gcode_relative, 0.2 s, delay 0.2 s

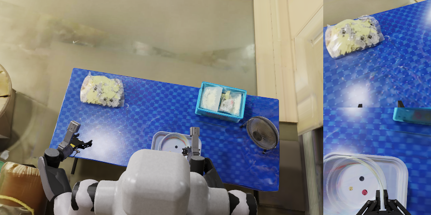R 262 -126 153, 42 6 -90, 0 -100 -6, 5. L 269 421 174, 53 -22 -82, -41 -91 -1, 70. Camera 16 5 1548, 31 2 -95, 7 -100 0

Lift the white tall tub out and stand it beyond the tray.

T1 G91 G1 X0.7 Y0.1 Z26.4 A0.0 B0.0 C0.0 S0.0
